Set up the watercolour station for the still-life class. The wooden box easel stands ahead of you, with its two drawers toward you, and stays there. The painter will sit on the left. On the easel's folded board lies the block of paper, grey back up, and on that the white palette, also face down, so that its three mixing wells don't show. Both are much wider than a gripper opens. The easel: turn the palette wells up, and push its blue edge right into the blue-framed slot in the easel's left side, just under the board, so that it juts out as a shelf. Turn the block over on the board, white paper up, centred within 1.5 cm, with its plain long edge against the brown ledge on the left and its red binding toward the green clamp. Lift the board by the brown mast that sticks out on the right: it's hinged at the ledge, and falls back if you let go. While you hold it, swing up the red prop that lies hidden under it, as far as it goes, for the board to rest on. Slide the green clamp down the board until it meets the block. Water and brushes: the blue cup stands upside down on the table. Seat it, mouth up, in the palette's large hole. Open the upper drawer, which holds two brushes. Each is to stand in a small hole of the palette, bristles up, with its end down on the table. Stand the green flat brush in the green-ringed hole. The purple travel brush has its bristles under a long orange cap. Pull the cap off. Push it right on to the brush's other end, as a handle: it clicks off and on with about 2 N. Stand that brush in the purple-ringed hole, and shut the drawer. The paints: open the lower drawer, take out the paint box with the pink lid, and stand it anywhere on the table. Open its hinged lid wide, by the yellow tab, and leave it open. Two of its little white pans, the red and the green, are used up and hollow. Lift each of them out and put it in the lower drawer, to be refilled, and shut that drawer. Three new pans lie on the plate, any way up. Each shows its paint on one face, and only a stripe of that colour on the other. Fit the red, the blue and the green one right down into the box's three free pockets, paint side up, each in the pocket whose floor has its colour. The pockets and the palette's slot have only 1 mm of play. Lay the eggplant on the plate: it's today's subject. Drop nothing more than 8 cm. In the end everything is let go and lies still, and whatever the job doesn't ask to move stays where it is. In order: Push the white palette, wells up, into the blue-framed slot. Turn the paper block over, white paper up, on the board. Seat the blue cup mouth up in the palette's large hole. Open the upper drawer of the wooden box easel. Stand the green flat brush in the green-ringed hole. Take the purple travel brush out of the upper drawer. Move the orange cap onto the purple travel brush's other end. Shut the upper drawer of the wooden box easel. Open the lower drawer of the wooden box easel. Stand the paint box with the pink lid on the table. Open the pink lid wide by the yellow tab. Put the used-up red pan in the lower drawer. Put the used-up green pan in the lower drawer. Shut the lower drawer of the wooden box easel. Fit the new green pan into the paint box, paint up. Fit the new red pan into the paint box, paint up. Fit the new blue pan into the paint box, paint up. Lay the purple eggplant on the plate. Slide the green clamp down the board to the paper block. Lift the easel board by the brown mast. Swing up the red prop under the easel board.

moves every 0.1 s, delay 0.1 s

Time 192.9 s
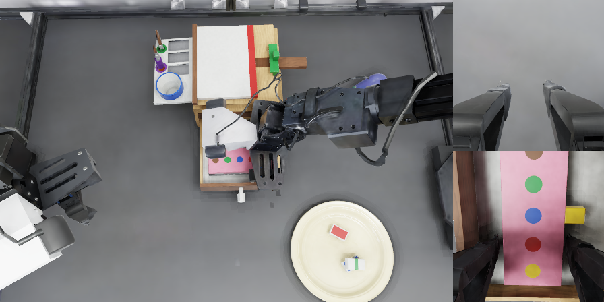C572 R506665294476597500499500600054 L446621259517594471414500449027

hold
R500500500500500501491
R500500500500500501491
R499499500500500501482
R500499500500500500482
R500500500500500500491
R499499500500500500491
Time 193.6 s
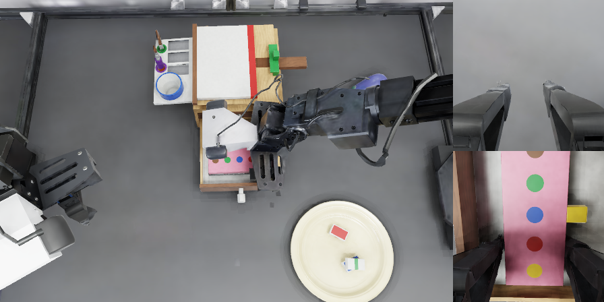C572 R506665294476597500499500600048 L446621259517594471414500449027

R500499500500500500491
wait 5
R494481501501500503490
R489462501501500505490
R492450492501500504490
R495445485501500503490
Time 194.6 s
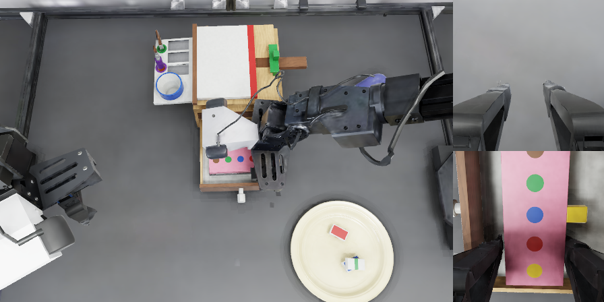C572 R506660293476597500499500600048 L446621259517594471414500449027

R496464472
R495481464500500501490
R494493460
R494494471
R491494472
